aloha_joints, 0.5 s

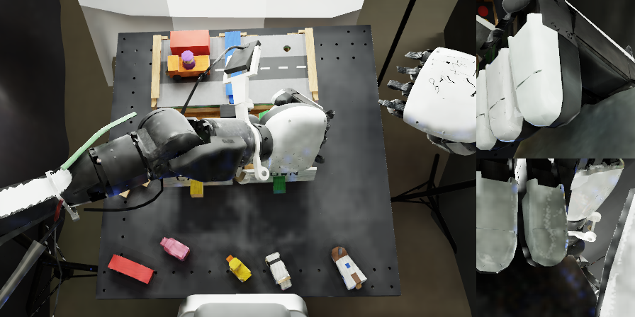R joints 15 -31 55 -129 47 31, 412 -217 209, -12 31 -94, -51 -84 -21, 28, tips 39 99 68, 41 46 73, 22 74 4, 36 74 -10, 49 73 -28. L joints 7 -75 59 -17 26 145, 453 -24 124, 42 17 -89, 8 -99 -15, 27, tips 25 -97 83, 24 -43 85, 23 -73 23, 39 -70 12, 57 -68 2. Camera 129 -10 839, 35 4 -94, 0 -100 -5
[0.121, -1.315, 1.035, -0.291, 0.460, 2.529, 0.29, 0.025, -0.097, 0.083, 0.024, -0.043, 0.085, 0.023, -0.073, 0.023, 0.039, -0.070, 0.012, 0.057, -0.068, 0.002, 0.253, -0.541, 0.965, -2.259, 0.819, 0.548, 0.30, 0.039, 0.099, 0.068, 0.041, 0.046, 0.073, 0.022, 0.074, 0.004, 0.036, 0.074, -0.010, 0.049, 0.073, -0.028]

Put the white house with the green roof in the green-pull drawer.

[0.245, -1.344, 1.079, -0.360, 0.355, 2.633, 0.37, 0.025, -0.097, 0.083, 0.024, -0.042, 0.085, 0.023, -0.073, 0.023, 0.039, -0.070, 0.012, 0.057, -0.068, 0.002, 0.253, -0.541, 0.965, -2.259, 0.819, 0.548, 0.37, 0.039, 0.098, 0.068, 0.041, 0.046, 0.073, 0.022, 0.074, 0.004, 0.036, 0.074, -0.011, 0.049, 0.073, -0.028]
